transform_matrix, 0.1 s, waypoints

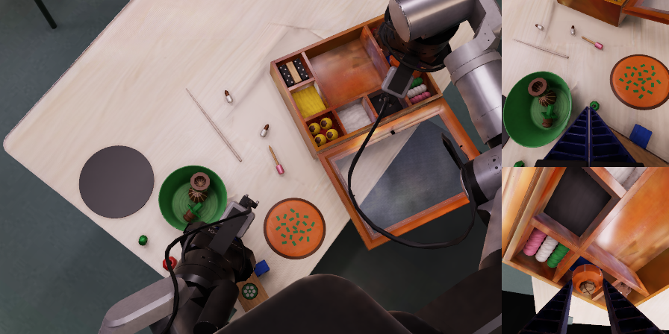R 409 -521 58, 7 -10 -99, 85 53 1, 41. L 306 -89 72, 39 -55 -74, -88 -45 -13, 3. Camera 136 -16 1105, 23 -14 -96, -54 -84 0
right matrix: -0.527 0.847 0.070 0.409 0.842 0.532 -0.095 -0.521 -0.118 0.008 -0.993 0.058; gripper: 0.041
left matrix: 0.262 -0.882 0.391 0.306 -0.704 -0.452 -0.548 -0.089 0.660 -0.132 -0.740 0.072; gripper: 0.003

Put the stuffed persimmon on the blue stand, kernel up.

right matrix: -0.529 0.846 0.068 0.408 0.841 0.533 -0.096 -0.521 -0.118 0.006 -0.993 0.051; gripper: 0.000
left matrix: 0.264 -0.879 0.397 0.305 -0.695 -0.459 -0.554 -0.089 0.669 -0.129 -0.732 0.071; gripper: 0.002
